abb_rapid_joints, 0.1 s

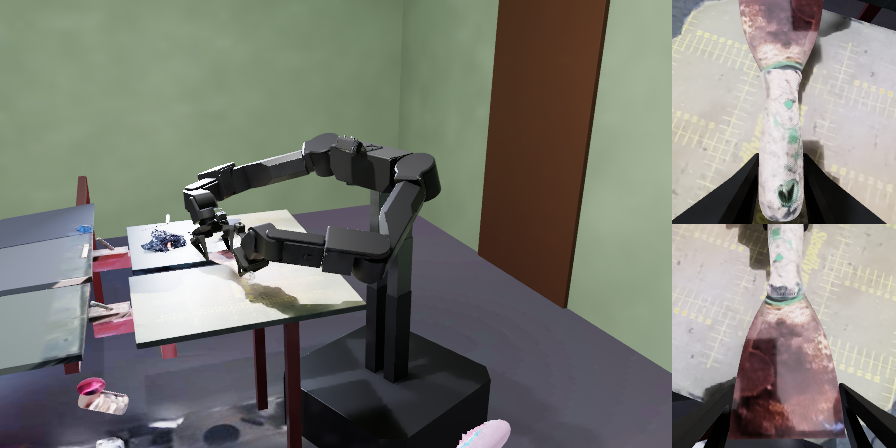R joints -67 46 66 -80 -76 55 61, 586 -178 55, 7 55 -83, 100 -9 2, 78. L joints 68 -18 -65 69 74 -50 -68, 600 -21 52, -6 -56 -82, -100 10 0, 32. Torso joints 140. Base. Camera 1552 1337 794, -65 -68 -34, -72 69 0
T_ROB_R: MoveAbsJ [-66.6,45.7,65.6,-79.9,-76.4,54.7,61.3], vmax, fine, tool0;
T_ROB_R: g_MoveTo 78.2;
T_ROB_L: MoveAbsJ [68.0,-18.1,-65.2,69.3,73.9,-50.1,-68.1], vmax, fine, tool0;
T_ROB_L: g_MoveTo 32.3;
Set_torso [140.0];
Set_base [0.0,0.0,0.0];

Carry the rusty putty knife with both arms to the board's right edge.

T_ROB_R: MoveAbsJ [-65.3,46.5,63.1,-79.0,-76.3,56.4,61.9], vmax, fine, tool0;
T_ROB_R: g_MoveTo 72.6;
T_ROB_L: MoveAbsJ [68.4,-16.0,-65.5,66.8,72.9,-51.1,-67.1], vmax, fine, tool0;
T_ROB_L: g_MoveTo 26.4;
Set_base [0.0,-0.1,-0.3];
